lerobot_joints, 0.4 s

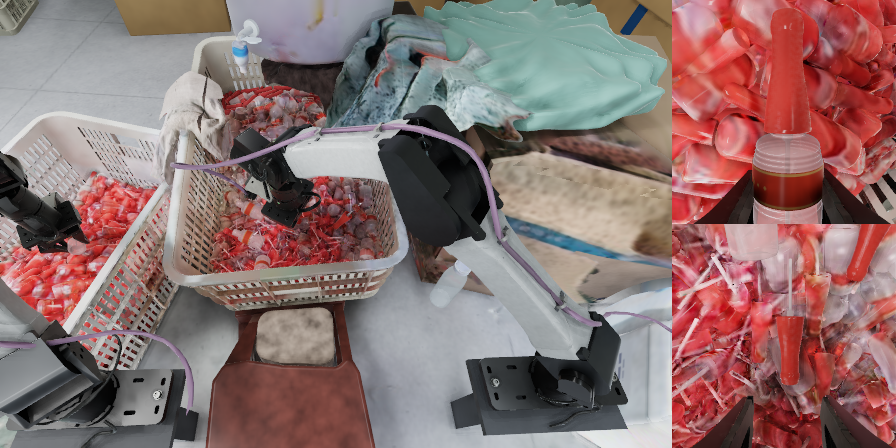R joints 52 150 119 -47 13 -11, 365 74 313, 31 2 -95, 84 -48 26, 35. L joints 36 135 77 -30 4 0, 327 545 256, 7 -4 -100, 58 -81 7, 29. Camera -77 13 912, 56 -5 -82, -4 -100 3
{"right_j1.pos": 51.6, "right_j2.pos": 150.1, "right_j3.pos": 119.0, "right_j4.pos": -46.7, "right_j5.pos": 13.2, "right_j6.pos": -11.3, "right_grip.pos": 39, "left_j1.pos": 35.7, "left_j2.pos": 135.1, "left_j3.pos": 77.0, "left_j4.pos": -30.3, "left_j5.pos": 4.4, "left_j6.pos": -0.3, "left_grip.pos": 32}

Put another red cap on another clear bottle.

{"right_j1.pos": 51.6, "right_j2.pos": 149.7, "right_j3.pos": 119.0, "right_j4.pos": -46.7, "right_j5.pos": 13.1, "right_j6.pos": -11.2, "right_grip.pos": 38, "left_j1.pos": 35.7, "left_j2.pos": 138.3, "left_j3.pos": 76.2, "left_j4.pos": -32.6, "left_j5.pos": 2.1, "left_j6.pos": -0.7, "left_grip.pos": 0}
